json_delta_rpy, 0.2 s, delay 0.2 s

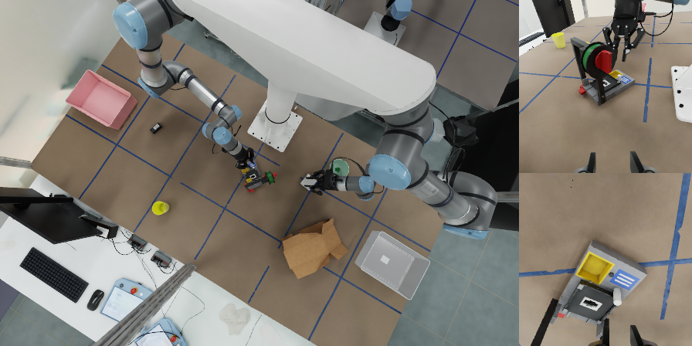R 296 11 114, 7 53 -85, -99 12 -1, 27. L 230 334 154, 31 -72 -63, -95 -30 -12, 42. Camera 445 151 1362, -10 -6 -99, -50 87 0

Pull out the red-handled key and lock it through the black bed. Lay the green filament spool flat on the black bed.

{"right": {"position": {"x": 5.4, "y": 16.7, "z": 25.6}, "rotation": {"roll": -1.2, "pitch": -0.1, "yaw": 8.1}, "grip": 0.64}, "left": {"position": {"x": 4.0, "y": -31.9, "z": 3.4}, "rotation": {"roll": -7.0, "pitch": -2.1, "yaw": 10.0}, "grip": 0.41}}
